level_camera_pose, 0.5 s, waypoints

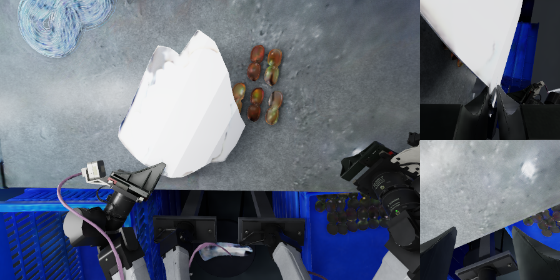R 312 556 -157, 16 93 32, 89 0 -46, 66. L -163 545 -161, 46 25 85, 16 -97 20, 8. Camera 761, -7 98 -17, 100 7 0
R578639211516593532589500454066 L459636210546525585516403520008

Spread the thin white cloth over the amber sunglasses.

R578639211517593531589499453066 L475642223559529576516404524000
